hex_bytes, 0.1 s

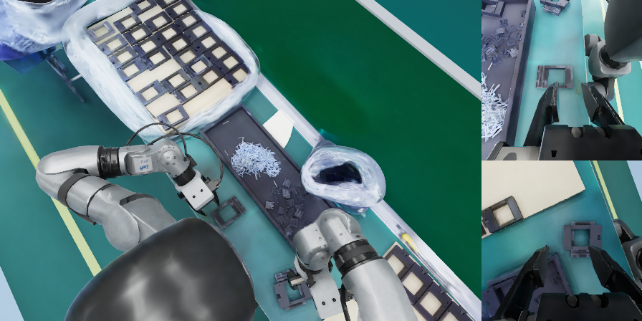R 151 601 -85, 14 88 -45, -96 1 -28, 61. L -76 610 79, 46 71 -54, -77 1 -64, 34. Camera 663, 0 95 31, 100 0 0

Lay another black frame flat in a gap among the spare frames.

80080080080080080039C800800800800800800900
